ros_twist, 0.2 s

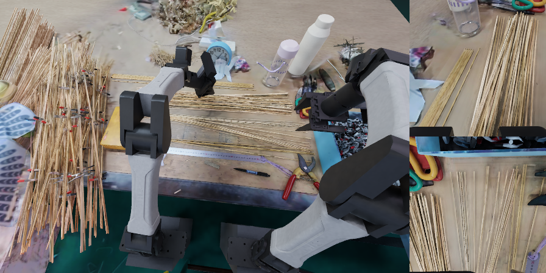R 403 -269 144, 19 1 -98, -98 -1 -19, 73. L 576 32 53, 36 -77 -53, -93 -34 -14, 11. Camera 75 10 598, 45 5 -89, 10 -100 0

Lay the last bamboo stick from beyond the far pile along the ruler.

right_twist: {linear: {x: 0.000, y: 0.000, z: 0.000}, angular: {x: 0.00, y: 0.00, z: 0.00}}
right_gripper: {position: 0.074}
left_twist: {linear: {x: 0.111, y: 0.081, z: -0.016}, angular: {x: -0.05, y: -0.10, z: 0.17}}
left_gripper: {position: 0.012}
